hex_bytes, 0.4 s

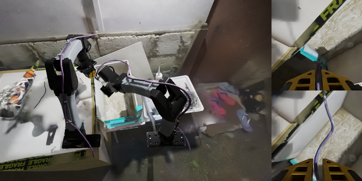R -160 748 430, -44 83 35, 63 1 78, 7. L -262 748 520, 13 97 -21, 61 9 78, 4. Camera 855, 1 87 49, 100 -1 0

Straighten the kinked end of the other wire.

7FB8027FE80480E7F2FFF7F77FD7FB7FA7FC800FFF
